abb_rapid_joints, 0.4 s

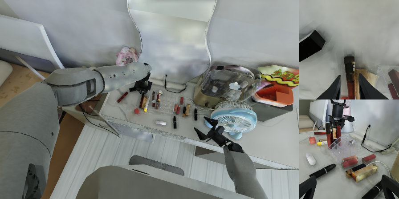R joints 9 -21 12 67 -18 34 56, 429 -157 95, 49 87 -6, 87 -49 0, 89. L joints 48 30 -88 -53 124 53 -42, 558 228 39, -18 0 -98, 2 -100 -1, 25. Torso joints -67. Base. Head 15 66. Camera 142 72 931, 39 10 -92, 26 -96 0
T_ROB_R: MoveAbsJ [9.5,-20.6,12.0,66.7,-18.3,33.9,55.7], vmax, fine, tool0;
T_ROB_R: g_MoveTo 88.8;
T_ROB_L: MoveAbsJ [48.5,30.5,-87.8,-52.9,123.5,52.7,-41.5], vmax, fine, tool0;
T_ROB_L: g_MoveTo 24.6;
Set_torso [-67.1];
Set_base [0.0,0.0,0.0];
Set_head [15.2,66.0];

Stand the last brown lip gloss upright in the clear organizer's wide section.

T_ROB_R: g_MoveTo 89.1;
T_ROB_L: MoveAbsJ [48.3,29.7,-87.6,-50.7,123.5,52.1,-40.7], vmax, fine, tool0;
T_ROB_L: g_MoveTo 24.0;
Set_base [-0.1,0.1,0.0];
